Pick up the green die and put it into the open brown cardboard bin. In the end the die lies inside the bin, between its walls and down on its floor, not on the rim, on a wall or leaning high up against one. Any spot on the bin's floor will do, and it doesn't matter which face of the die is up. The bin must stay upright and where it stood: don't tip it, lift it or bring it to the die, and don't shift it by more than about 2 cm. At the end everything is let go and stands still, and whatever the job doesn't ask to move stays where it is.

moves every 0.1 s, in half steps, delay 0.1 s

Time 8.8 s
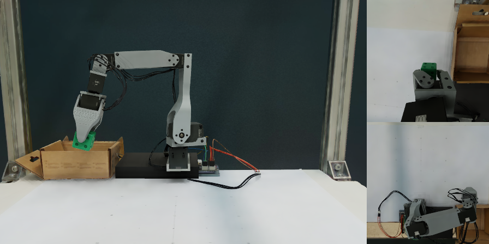C508 R466520374478597493505494400026

R484498548508506502490
R483500564510504502490
R486500552508506500490
R486516548506506494490
R484528552506504492490
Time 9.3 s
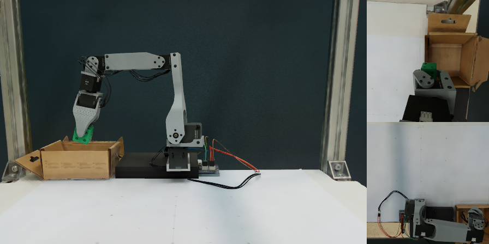C508 R462522387481598500504501400026

R488526546504504492490
R492510526
R496516512500504496490
R496526510498504494490
R498526508498504494490
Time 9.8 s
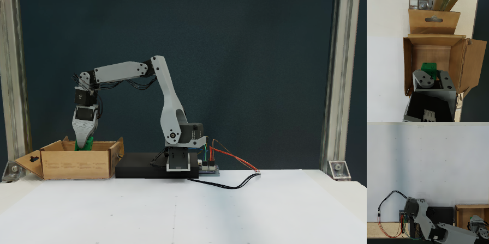C508 R460528392487599501504501400026

R500520508498502496490
R500512508
R500510506498504496490
R500512504
R500514504500504498490
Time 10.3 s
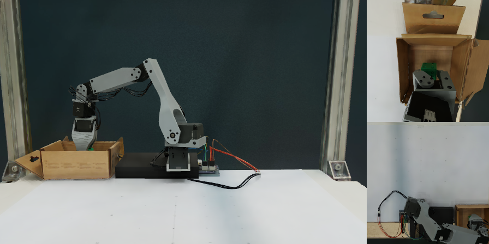C508 R460532393491600500504500400026

R502514506498504496490
R500514506498504496490
R500508504
R500500504
R498498506
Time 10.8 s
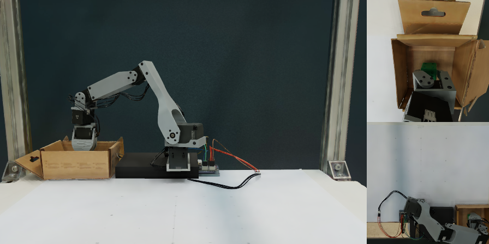C508 R460535393494600498504499400026

R498498506
R500500504
R500500504
R498498504
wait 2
R500500502500502500514
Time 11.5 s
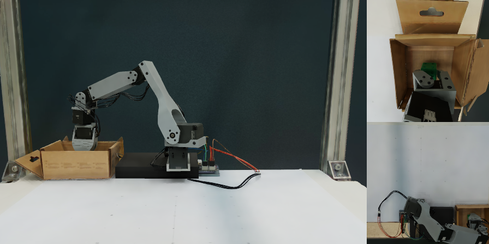C508 R461535393494600499503499400026

R500500502500502500514
R500500500500500500512
R500500500500500500506
hold
hold
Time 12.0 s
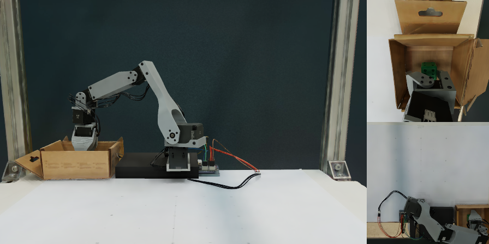C508 R460535393494600499502499400039

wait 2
R500480504502500508500
R500460506506500514500
R504440502508498520500
R512430498510498522500
R522436492508498524500
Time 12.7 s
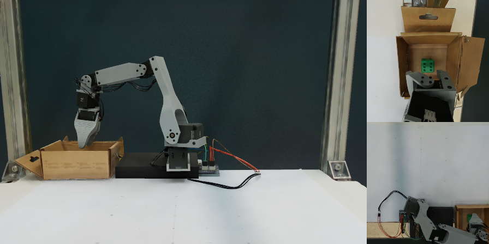C508 R462524394482598503502504400039

R530446486508498520500
R540456480504498514500
R542460476504498514500
R526480486502498508500
R506496494
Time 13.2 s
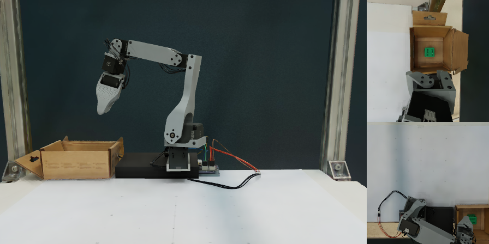C508 R470512391467594509501510401039

R500502496
hold
hold
hold
hold
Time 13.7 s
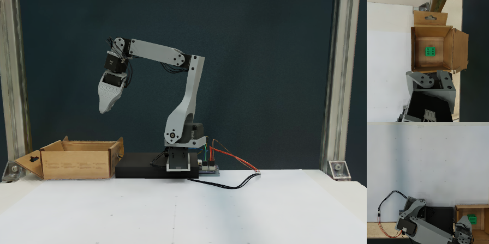C508 R470512390468594509501510400039

hold
hold
hold
hold
hold
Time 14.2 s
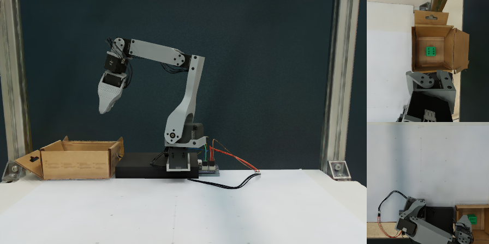C508 R470512390468594508502509400039

hold
hold
hold
hold
hold
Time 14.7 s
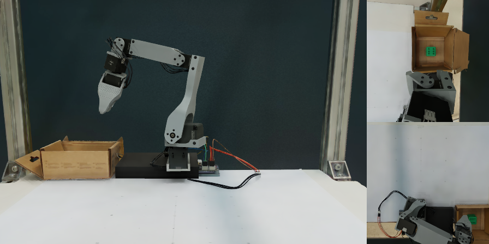C508 R470512390468594508501509400039

hold
hold
